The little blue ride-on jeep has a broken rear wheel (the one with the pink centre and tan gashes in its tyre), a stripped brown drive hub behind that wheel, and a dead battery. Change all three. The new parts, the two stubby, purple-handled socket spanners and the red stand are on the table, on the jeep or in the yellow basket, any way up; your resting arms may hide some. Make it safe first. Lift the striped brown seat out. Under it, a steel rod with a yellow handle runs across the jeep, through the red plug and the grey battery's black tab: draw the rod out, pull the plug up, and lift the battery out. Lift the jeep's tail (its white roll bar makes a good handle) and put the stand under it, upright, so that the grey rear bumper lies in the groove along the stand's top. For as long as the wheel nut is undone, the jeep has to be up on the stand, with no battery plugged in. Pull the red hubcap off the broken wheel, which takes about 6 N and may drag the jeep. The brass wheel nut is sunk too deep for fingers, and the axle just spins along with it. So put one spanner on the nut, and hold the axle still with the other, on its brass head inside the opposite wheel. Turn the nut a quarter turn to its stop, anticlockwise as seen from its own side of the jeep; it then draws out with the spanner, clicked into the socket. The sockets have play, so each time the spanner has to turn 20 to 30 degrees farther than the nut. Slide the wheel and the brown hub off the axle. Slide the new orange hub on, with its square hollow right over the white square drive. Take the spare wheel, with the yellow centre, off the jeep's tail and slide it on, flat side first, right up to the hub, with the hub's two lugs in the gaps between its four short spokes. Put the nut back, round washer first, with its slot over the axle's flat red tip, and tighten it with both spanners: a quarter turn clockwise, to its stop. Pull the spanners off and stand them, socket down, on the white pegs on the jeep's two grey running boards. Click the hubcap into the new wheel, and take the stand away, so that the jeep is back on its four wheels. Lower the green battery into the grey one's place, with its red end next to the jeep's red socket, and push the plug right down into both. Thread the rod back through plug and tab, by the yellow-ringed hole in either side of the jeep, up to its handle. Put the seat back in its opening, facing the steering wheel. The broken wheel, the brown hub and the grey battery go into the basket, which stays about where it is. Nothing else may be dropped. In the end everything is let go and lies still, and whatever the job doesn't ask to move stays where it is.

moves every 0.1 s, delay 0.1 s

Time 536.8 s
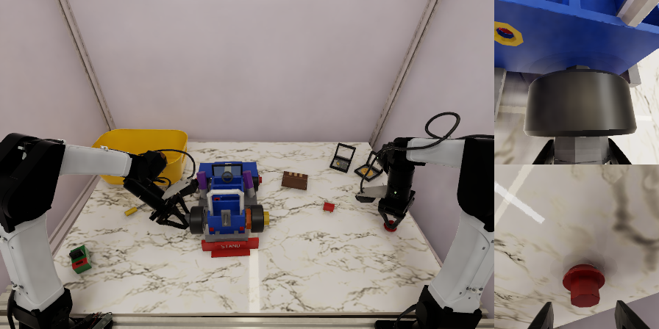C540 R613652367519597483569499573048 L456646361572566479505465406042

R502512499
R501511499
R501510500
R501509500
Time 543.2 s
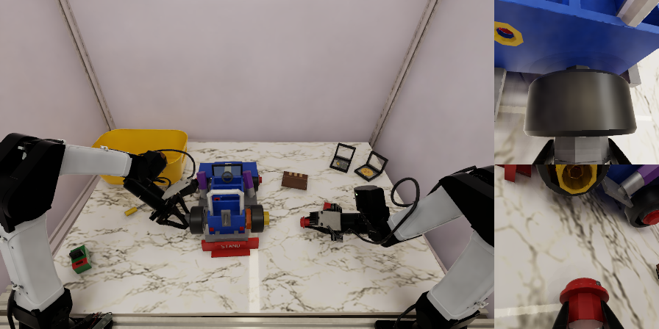C540 R544653367416544532506448585022 L456646361572566479505465407042

R459471499525476517490
R460468502526477517490
R468466503522482514490
R471469501519485512490
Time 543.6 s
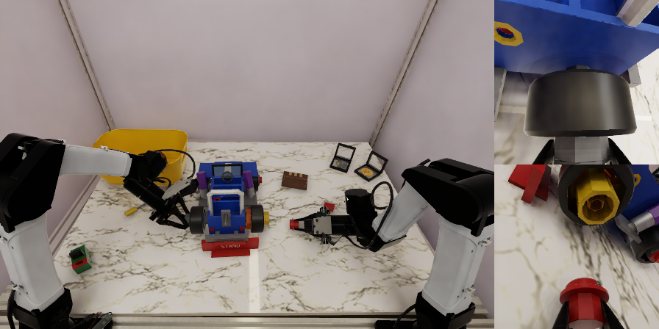C540 R535652367408531523499437578022 L456646361572566479505465407042

R474473498516487510490
R474476499514488509490
R476479499512489508490
R479479499510491507490
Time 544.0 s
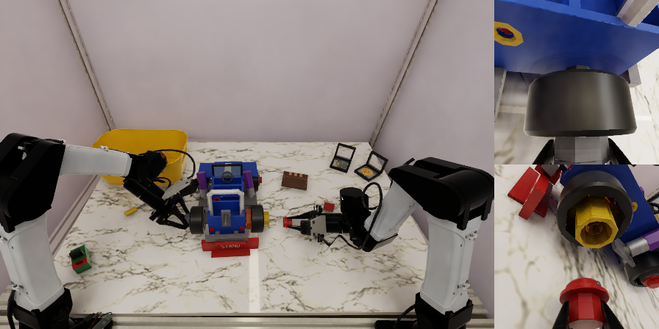C540 R531650366405525519497431573022 L456646361572566479505465407042

R480480499508492507490
R481481498507493506490
R482482499507494506490
R483482499506495505490
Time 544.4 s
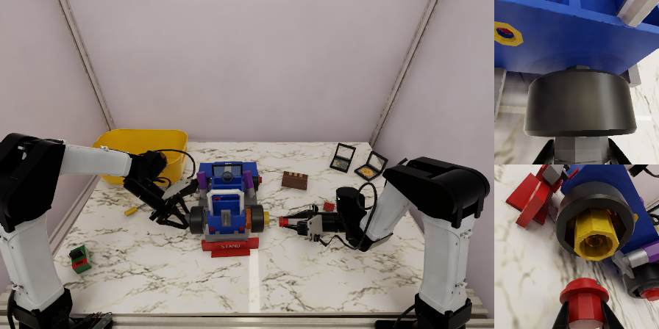C540 R528650366404523517495429571022 L456646361572566479505465407042

R486483501506495505490
R488483502505496505490
R489483503505497505490
R490484502505497505490
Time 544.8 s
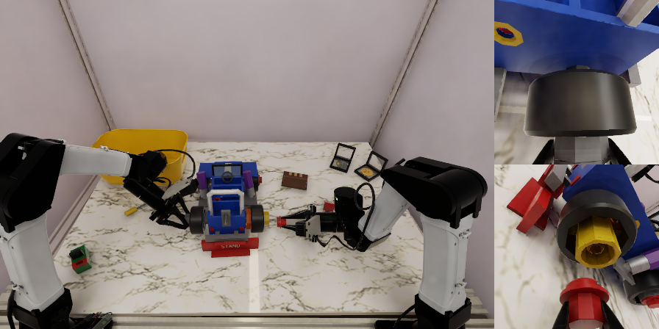C540 R527649366404523516495429570022 L456646361572566479505465407042

R490485502504497505490
R490485502504497504490
R490485502504497504490
R490485502504497504490
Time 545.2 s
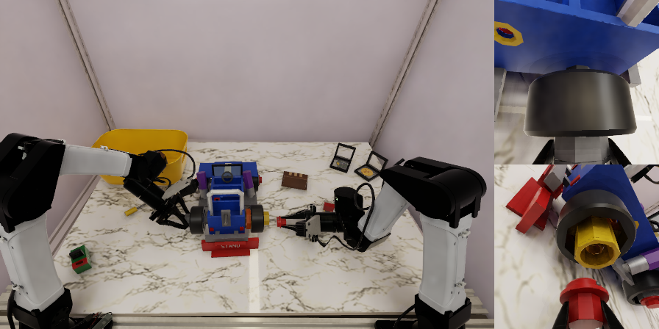C540 R527649366404522517495428569022 L456646361572566479505465407042

R490485502504497504490
R490485502504497504490
R490485501504497504490
R490485502504497504490
R491486501503497504490
R493487502503497504490
R494487501503498504490
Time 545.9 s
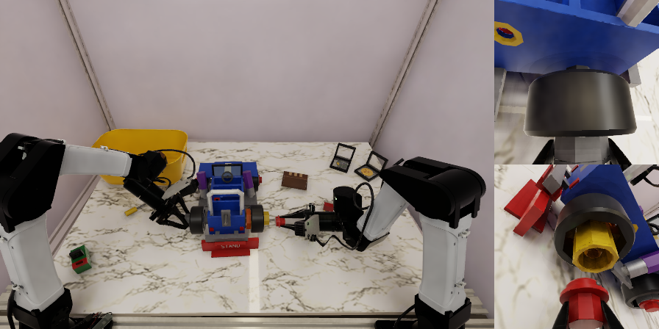C540 R526648366404522516495427568022 L456646361572566479505465407042

R494487501503498504490
R494488501502498504490
R494489500502498503490
R494489500502498503490
R494490500502497503490
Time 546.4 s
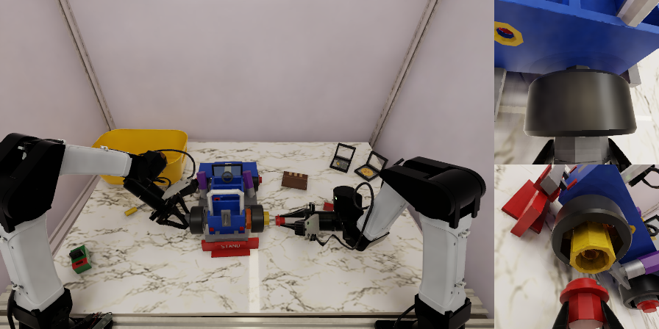C540 R526648366404521516495427568022 L456646361572566479505465407042

R494490500502498503490
R494490500502498503490
R494490500502498503490
R494490500502497503490
R494490500502498503490
R495490500502498503490
R496491500501498503490
R496491500501498503490
R496492500501498503490
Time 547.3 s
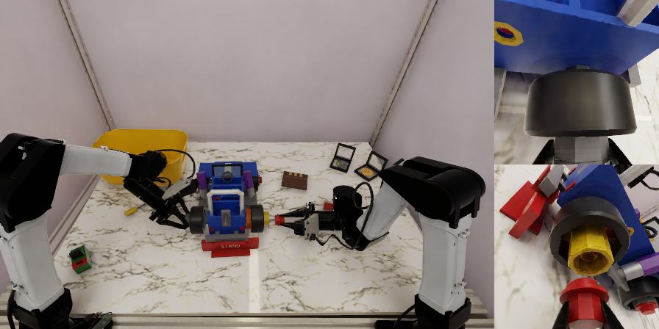C540 R525647366403521516496426568022 L456646361572566479505465407042

R496492500501498502490
R496492500501498502490
R496493500501498502490
R496493500501498502490
R496492500501498502490
R496492500501498502490
R496492500501498502490
R496493499501498502490
R496493500501498502490
R496493499501498502490
R497494499501498502490
R497494499
R497494499
R497494499
R497494499
R497494499
R497494499
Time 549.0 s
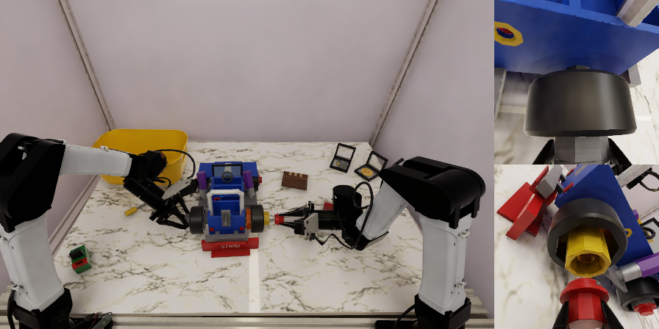C540 R525647367403520516496426567022 L456646361572566479505465407042

R498495498
R499497499
R500498499
R500498499
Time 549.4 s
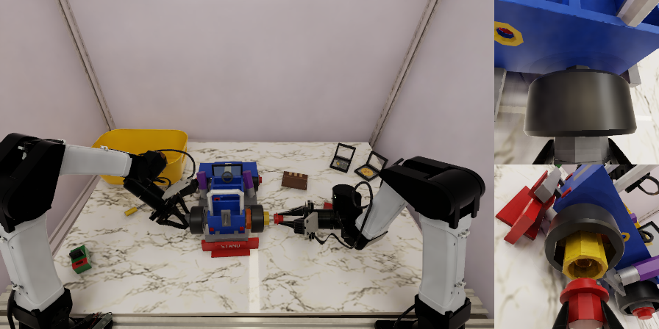C540 R524646366403519515496426567022 L456646361572566479505465407042

hold
R497498500
R494497499499499501490
R492496500
R492497500
R494498501
R497500502
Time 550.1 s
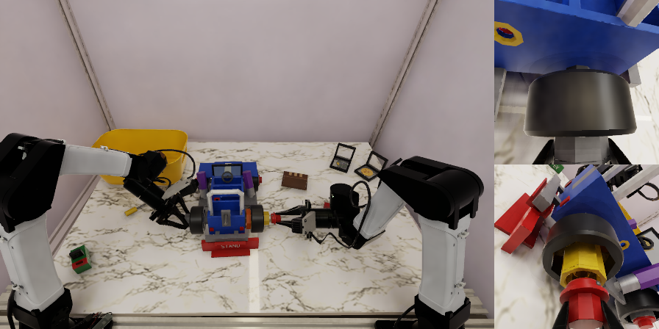C540 R522645365402518513495426567022 L456646361572566479505465407042

R499501503
R500501504
R501501503
R501502503
R501502503
R501502503
R501502503
R501502503
R501502503
R501502503
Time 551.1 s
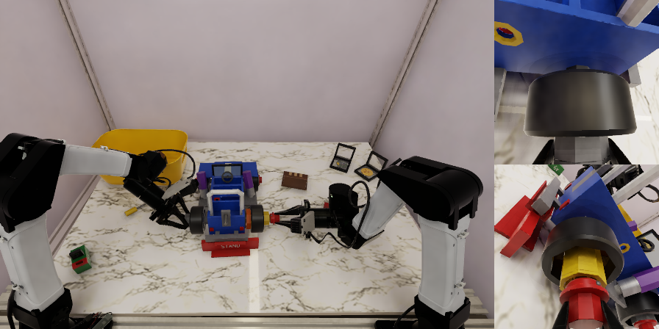C540 R521644365402517512495426567022 L456646361572566479505465407042

R501501502
hold
hold
hold
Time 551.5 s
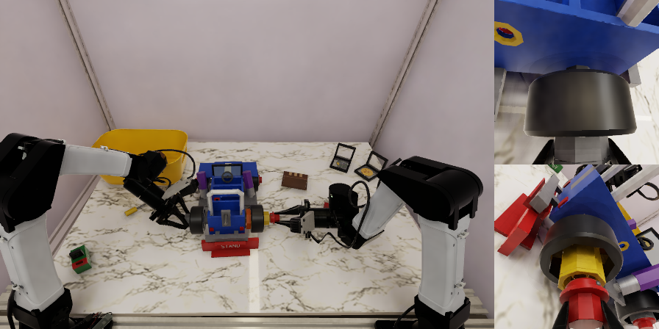C540 R521644366403518514496426567022 L456646361572566479505465407042

hold
R501501501500502500490
hold
R501501501500502499490
hold
R500502498
R500502498
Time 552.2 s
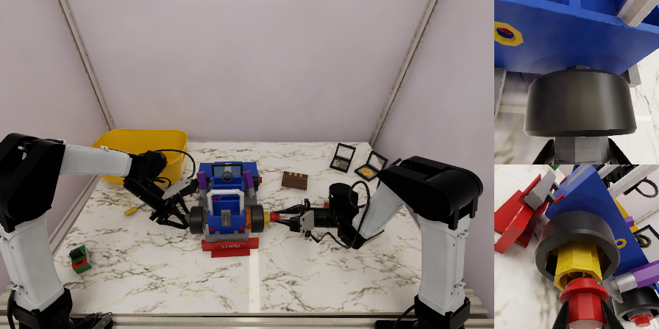C540 R521644367403518516497426567022 L456646361572566479505465407042

R500502497
R500502497
R500502497
R500502497
R500502497
R500502497
R500502497
R500502497
R501502497
R501501498
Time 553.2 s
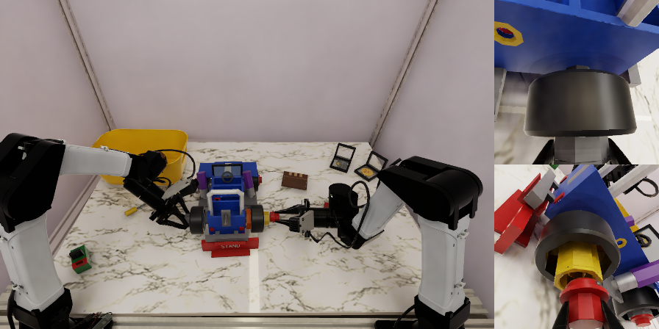C540 R521644367403518516497426567022 L456646361572566479505465407042

R501501498
R501501498
R501500498
hold
R501500498
hold
R498500498
R495500498
R493500498
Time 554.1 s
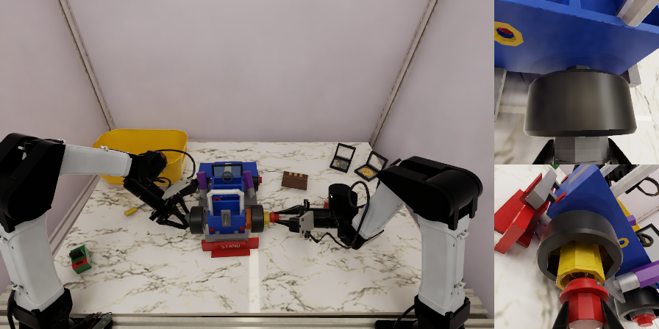C540 R521645366403519515497426568022 L456646361572566479505465407042

R491499499
R491499501501501501490
R491499502
R491498501
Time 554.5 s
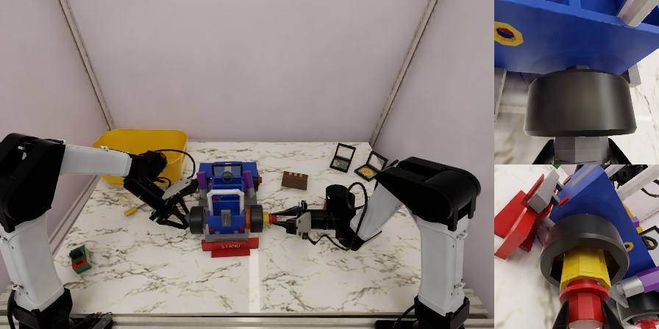C540 R519645366403519516496426567022 L456646361572566479505465407042

R490498500
R491497500
R492497500
R494498501
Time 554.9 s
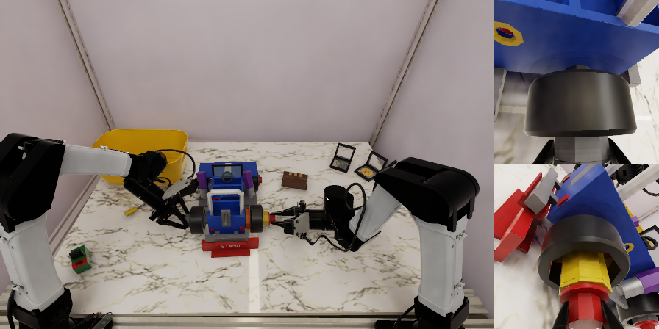C540 R518645366403519517497426567022 L456646361572566479505465407042

R495499501
R495499501
R495499501
R495499501
R495499501
R495498501
R495498501
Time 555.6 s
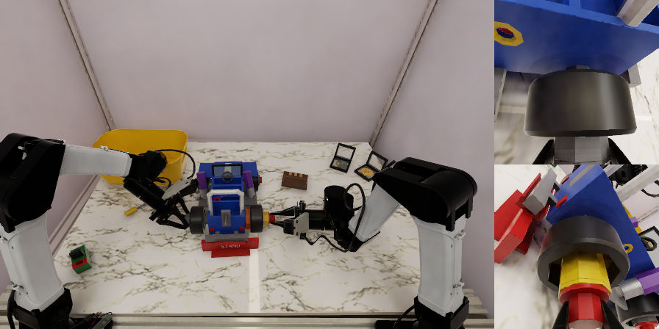C540 R518645366403519517498426567022 L456646361572566479505465407042

R495498500
R495498500
R495498500
R495498500500499500514 L500500500500500500517
R495498500500499500510 L500500500500500500517
R495498500500499501509 L500500500500500500516
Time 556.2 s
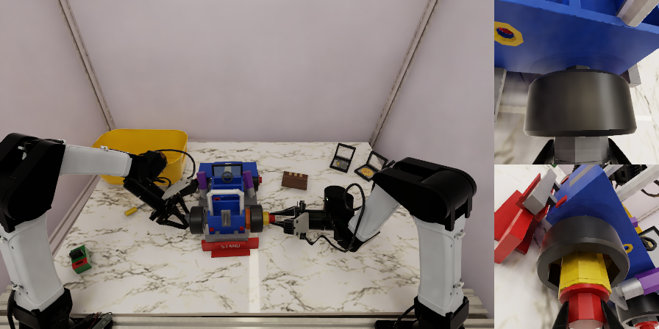C540 R517645366403518517498425567032 L457646361572566478504465407057

R498500500
R498500501 L498499502
R498499501 L498499502
R498499500 L498499502
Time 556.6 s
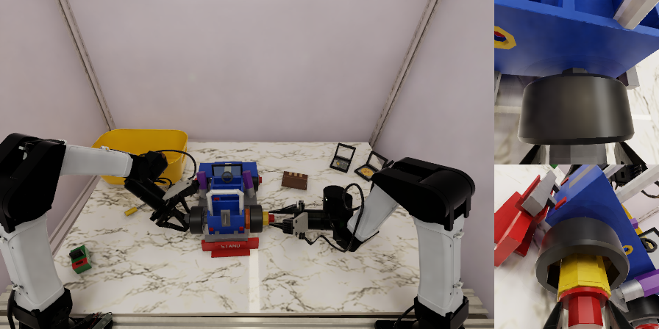C540 R517645366403518517498426567031 L457646360572566478504465407058

R498499500 L498500502
R511497498 L488490505
R524495496 L479481508
R534494491497500499500 L477468510502499500500
R541492486495501499500 L479455514506499500500
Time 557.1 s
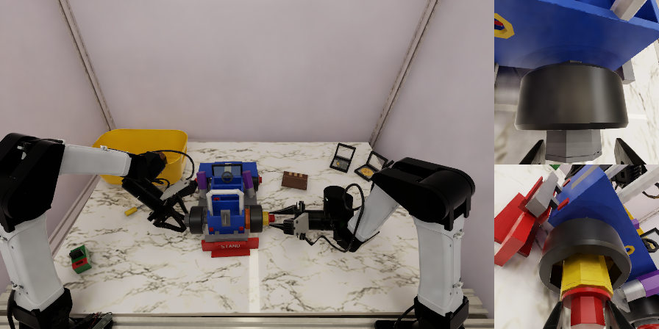C540 R520646365403519516497428569031 L453644361571566477506462408058

R537490484492502499500 L492447510510500501500
R530494480489502499500 L502442505512500502500
R524500479486503498500 L506444504513500503500
R522504478482504498500 L513447503513500504500
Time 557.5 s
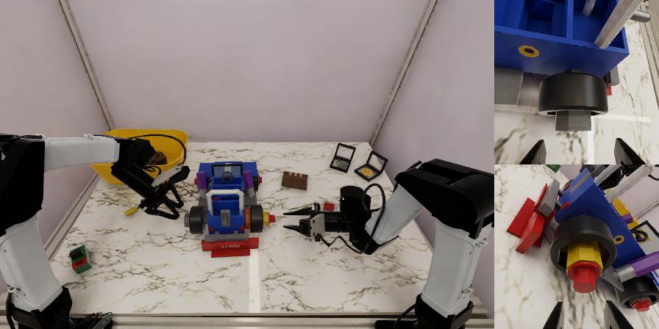C540 R528643360404521517498432574031 L452631363572566482506468406058

R521504478481504498500 L518453502512500505500
R520505478480505498500 L521456501511499505500
R515507477478503497500 L524456502512498504500
R510509476477502497500 L526455503513498503500
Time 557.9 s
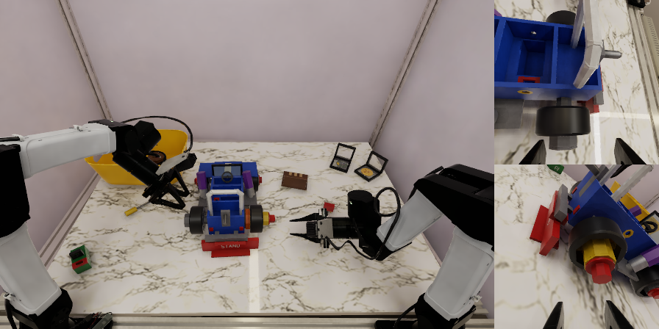C540 R532643355404524516499442582031 L459622362571569483504473404058

R507509477478501497500 L524459505513498502500
R498512479476500496500 L528461506514498501500
R488513479473497495500 L531464507514497500500
R479512486472496494500 L532471508514497499500
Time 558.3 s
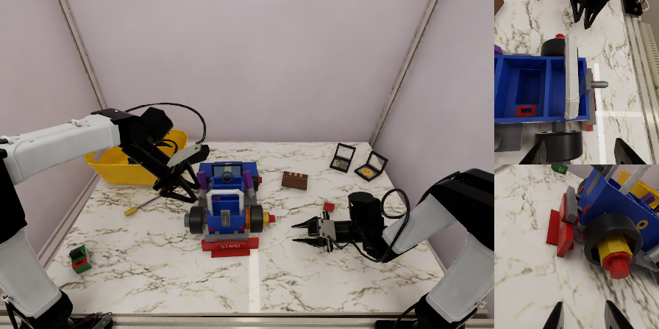C540 R531645349405530509497462592031 L469613359569571486502478403058

R474509498472497493500 L531477510514497498500
R475509505473499493500 L523485513513496498500
R480514505474501492500 L517488516512496498500
R490515501479502492500 L511490517511496498500
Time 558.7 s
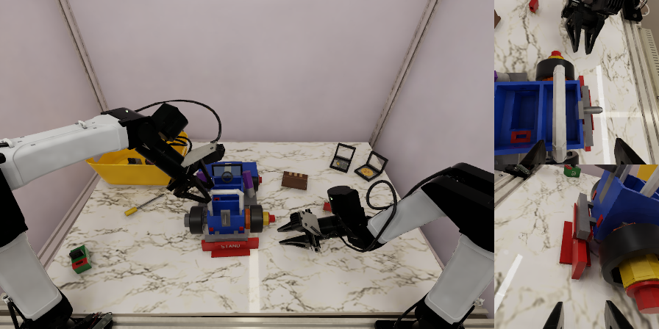C540 R522645350406534499491479597031 L477611358570571488501482402058

R493513501484502493500 L507491516510496499500
R495511501488502494500 L505492514509497499500
R493509503490502495500 L504493512508497499500
R496508502492502496500 L503494511507498500500
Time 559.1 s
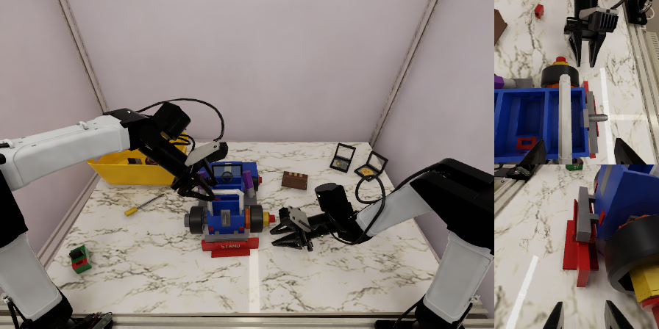C540 R517648350408538493490494599031 L479610359571570490502484401058

R497507502495503497500 L503494511507498500500
R497507502496503498500 L502495510507498500500
R496507502497502498500 L502495510507498500500
R496505503 L502495510507498500500
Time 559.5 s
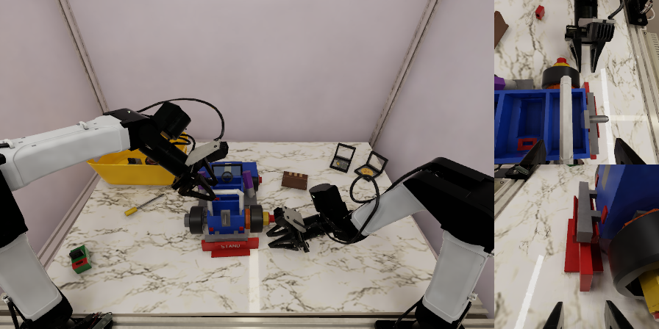C540 R515650349409540491491500600031 L479610359571570491502484401058

R497501505 L502495510507498500500
R497500506 L502495510507498500500
R499499506 L501495509506498500500
R500499506 L501495507505498500500
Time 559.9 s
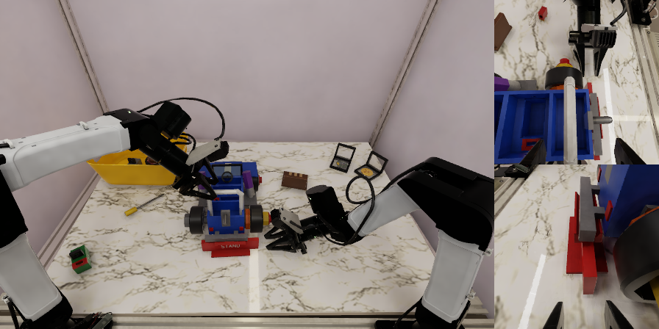C540 R514651349409541491491501600031 L479610361571570494503488401058

R501498505 L500495504503499500500
R501498505 L500495503
R501498505 L500495501
R501498505 L500495501
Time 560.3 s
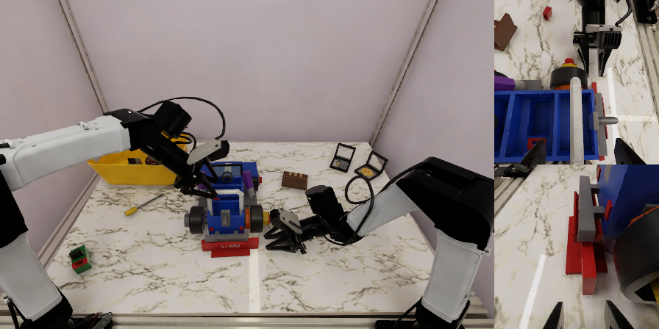C540 R514651349409541491491501600031 L479610362570571495504489401058

R501498505 L500494501
R501498505 L500494501
R501498505 L500494501
R501498505 L500494501
R501498505 L500494501
R501499504 L500494501
R501499504 L500494501
R502499503 L500495501
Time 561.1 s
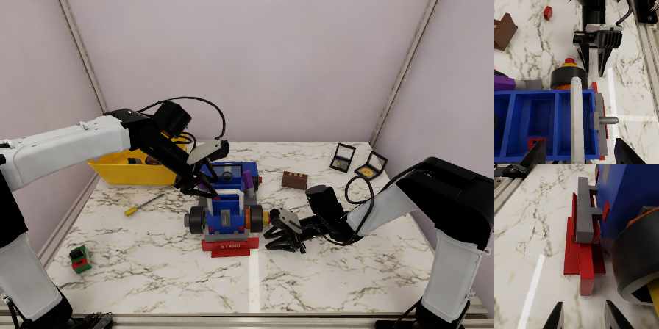C540 R514651349409541492491500600031 L479610362570571495504489401058

R502500503 L500496500
R502500503 L500498499
R502500503
R502500503 L499498499
R502500503 L499498499
R501500502 L500498499
L500498499
L500498499
L499498499
L500498499
L499498499
R493503501501501500490 L505503499501500500476
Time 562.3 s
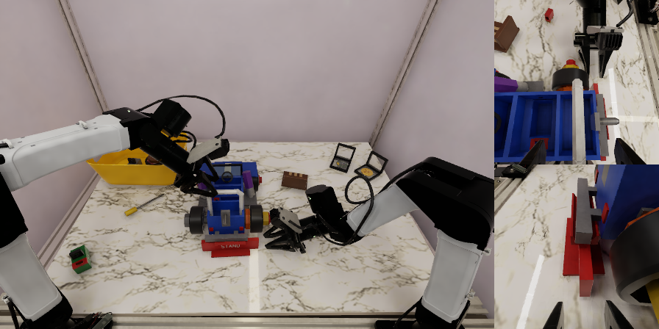C540 R514651350409541492491500600031 L479610362571571496504490401058

R488505501501501500490 L510508500501500500476
R487506501500501500493 L511509500501500499485
R486505499 L511512501
R487502499 L508516503
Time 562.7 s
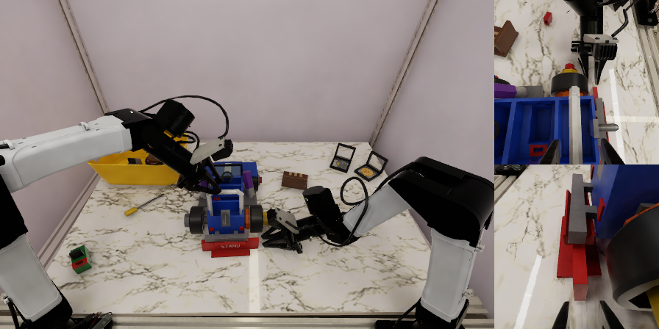C540 R511653350409541494493500600022 L482609362572570497503492400034

R487502499 L507519502
R490501498 L505520501497499502500
R491502498 L506521501497499502500
R490501498 L506523501497499502500
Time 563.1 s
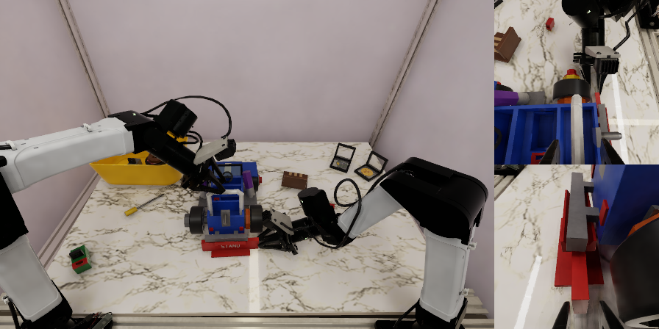C540 R509654350409541494493500600022 L484609362572569498504493400034

R489501499 L506523500497500502500
R489499499 L505523500497500502500
R490498500 L504522500497499502500
R492496501 L502520500497499502500
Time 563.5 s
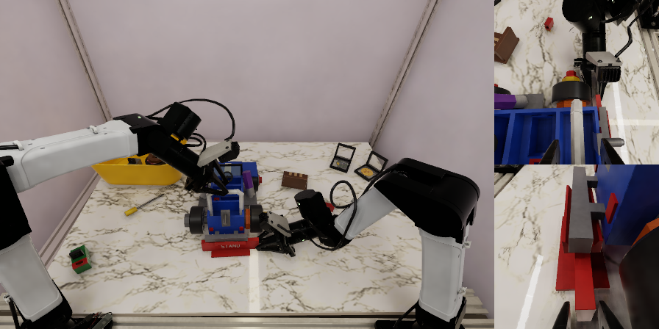C540 R507656350410542493493502600021 L486611362572569498503493400034

R493495502502501502500 L501519500497499503500
R494494502503501502500 L500517501497500502500
R494494502503501502500 L500517501497500502500
R494494502503500502500 L500516500497500502500
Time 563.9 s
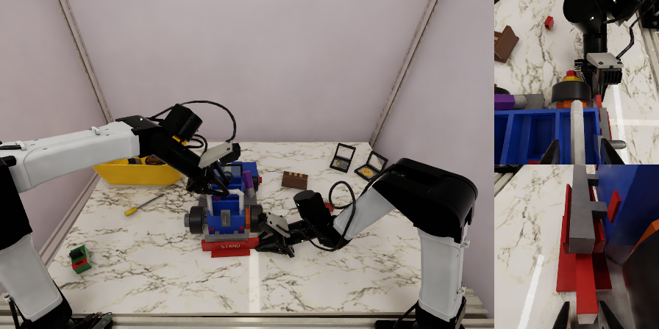C540 R507656349410542493493502600021 L487612362572569498504493400034

R494494502503500502500 L500515500498500502500
R494494502503500502500 L500514500
R494493502503500502500 L500514500
R494493502503500502500 L500514500498500502500
R494494502503500502500 L500514500
R494494502503500502500 L500514500
R494493502503500502500 L500514500
R494494502503500502500 L500514500
R494494502503500502500 L499513500
R494493502503500502500 L499511499
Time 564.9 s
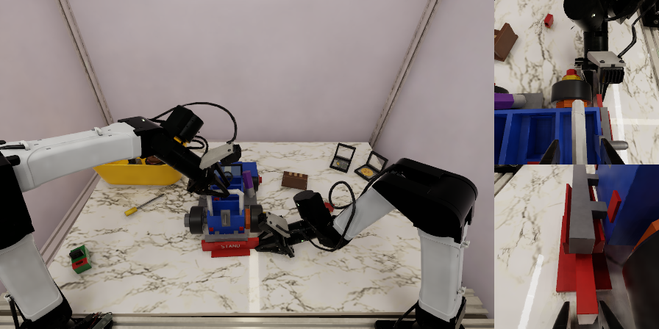C540 R507656349410542493493502600021 L487614362571570497504492400034

R494493502503500502500 L499506499
R494494502503500502500 L500502500
R494494502503500502500 L500502500
R494494502503500502500 L500502500
R494494502503500502500 L500502500
R494493502503500502500 L499502500
R494493502503500502500 L499502499
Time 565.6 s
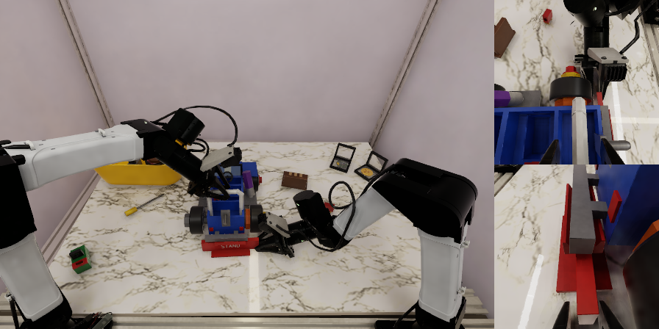C540 R507656349410542493493502600021 L487615362571570497504491400034

R495493503503500502500 L499502499
R496494504503500502500 L499502499
R496494504503500502500
R496493503503500502500
R496493504503500502500
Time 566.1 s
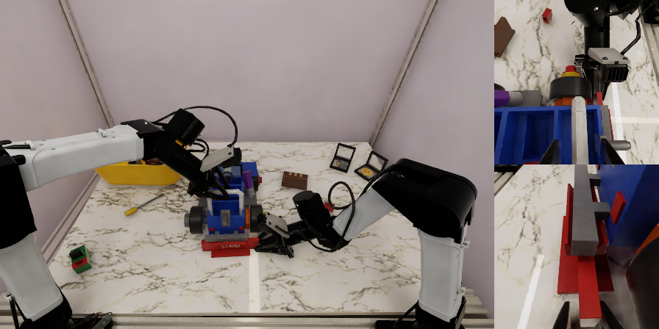C540 R506656349410543493493502600021 L486616362571571496504491400034

R496493504503500502500
R496493504503500502500
R496493504503500502500
R496493503503500502500
R496494504503500502500
R496494503502500502500
R496494503502500502500
R496494504503500502500
R496494503503500502500
R496494503502500502500
R496494504502500502500
R496494503503500502500
R496494503503500502500
R496494503503500502500
R496494503502500502500
R496493504502500502500
R496494504502500502500
R496494504502500502500
R497494504502500502500
R497494504502500502500
R497494503502500502500
R497494504502500502500
R497494504502500502500
R497494504502500502500
R497494503502500502500
R496494503502500502500
R497494503502500502500
R497494504502500502500
R497494503502500502500
R497494503502500502500
R497494503502500502479 L500499500500500500466
R497494503502500502479 L500500500500500500466
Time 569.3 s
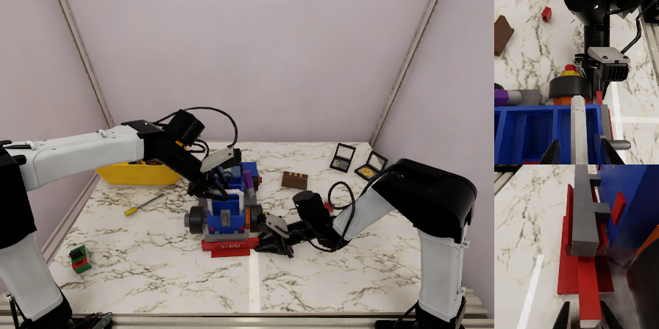C540 R506655350409542493493500600011 L486616362571571496504491401018

R499497501501500501490 L500500500500500500482
R499497501501500501490 L501499499499500499488
R500497502501501501490 L501499499499500499488
R500497502 L501499499499500499488
R500497502
R500497502
R499497502
R499497502
R500497501
R499497501
R499497501
R499497501
R499497501
R500497501
R499497501
R499497501
R499497501
R499497501 L500495501496500500490
R499497501 L500490502493500500490
R500497501 L500487503492500500490
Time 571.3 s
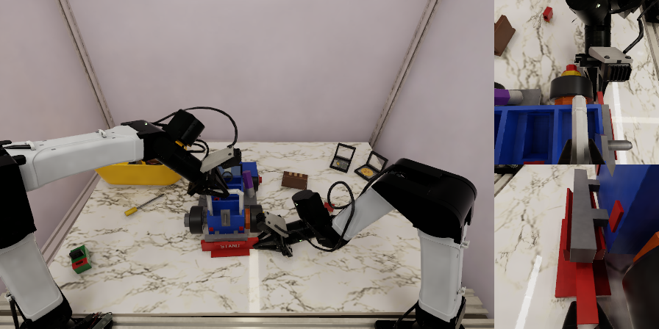C540 R505655350409542494493500600011 L486616362570571497504491401012

R501497501 L501484503490501499490
R502498501 L501484502492501498490
R502499500 L501484501493501498490
R503500498 L501485499494501497490
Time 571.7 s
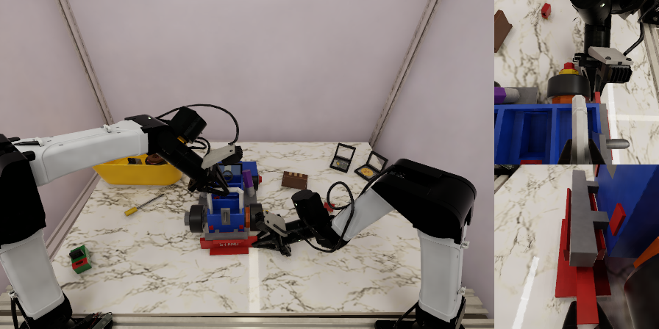C540 R505655351409542496495498600011 L486616363569572493505486401012

R503500497 L501485498495501497490
R503500497 L502485498495501497490
R503500497 L502486498496501497490
R503500497 L502486498496501497490
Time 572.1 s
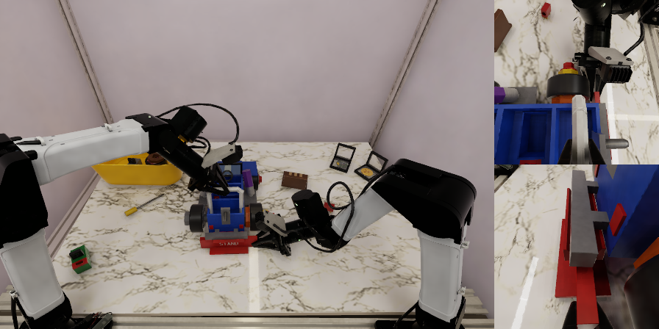C540 R505655351409541496495498600011 L486615364569572492505485401012

R503500497 L502486498496501497490
R503500497 L502485498496501497490
R503500497 L502485498496500497490
R503500497 L502485498496501497490
R502500497 L501486498496500497490
R502500496 L502486498496500497490
R502500496 L502486498496500497490
R502500495 L502486498496501497490
R501500495 L502485498496501497490
R501500495 L501486498496500497490
R501500495 L502485498496501497490
R502500496 L502486498496501497490
R502500496 L502486498496500497490
R502500496 L502485498496500497490
R501500495 L502486498496500497490
R501500495 L502486498496501497490
R501500495 L501485498496500497490
R501500496 L502485498496500497490
R501500495 L501486498496500497490
R501500496 L502485498496501497490
R501500495 L501486498496500497490
R501500496 L502486498496500497490
R501500495 L502486498496500497490
R501500496 L502486498496500497490
R501500495 L502486498496501497490
R501500496 L501486498496501497490
R501500495 L501486498496500497490
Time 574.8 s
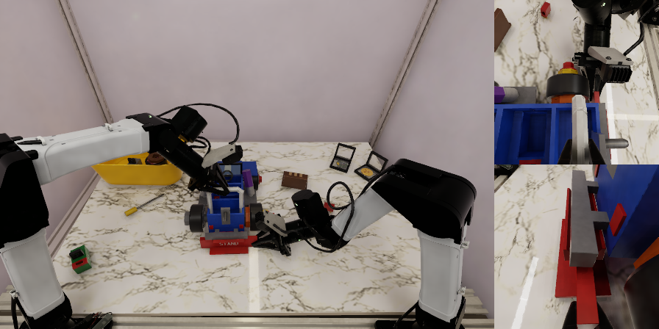C540 R505655351409541496495498600011 L486615364569572492505485401012

R501500496 L502486498497500496490
R501500495 L502486498497500496490
R501500496 L502486498497500496490
R501500495 L502486498497500496490
R501500496 L501486498497500496490
R501500496 L502486498497500496490
R501500496 L502486498497500497490
R501500496 L502486498497500497490
R501500496 L502486498497500497490
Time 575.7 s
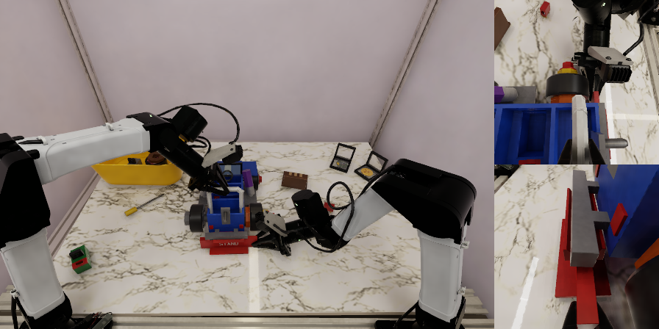C540 R505655350409541496494498600011 L486615364569572491505484401012

R501501496 L501487497498500497490
R501501497 L501487497498501496490
R502501497 L501487497498501496490
R502501498 L501487497498500496490
R502501498 L501486499497500496490
R502501498 L501485501497501496490
R501501497 L501484503496500496490
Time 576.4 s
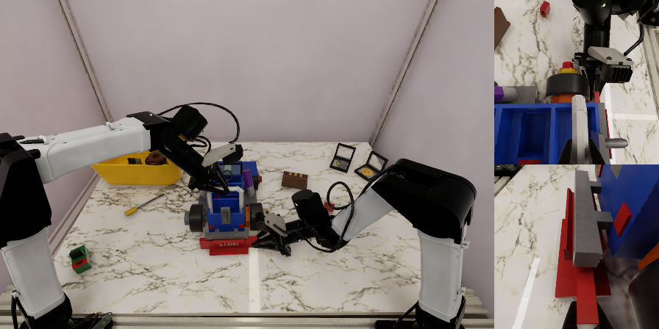C540 R505654350409541495494499600011 L486615364569572491505483402012

R502501498 L501484504496500496490
R502502498 L501485505496500496490
R502502499 L501485505497500496490
R502502499 L501486505497501496490
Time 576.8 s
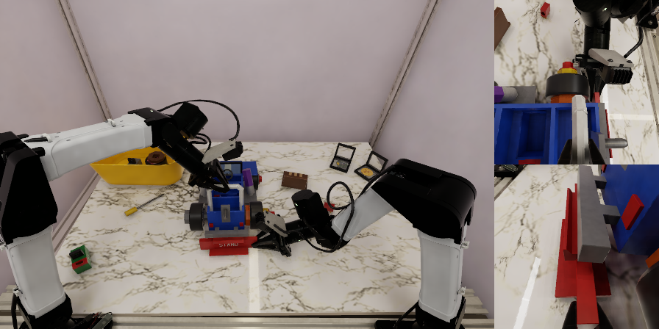C540 R505654350409541494493499600011 L486614365569572489505480402012

R502502499 L501487504498501496490
R502502499 L501488503498501496490
R502502499 L501489502499501497490
R502502499 L501489501499501497490
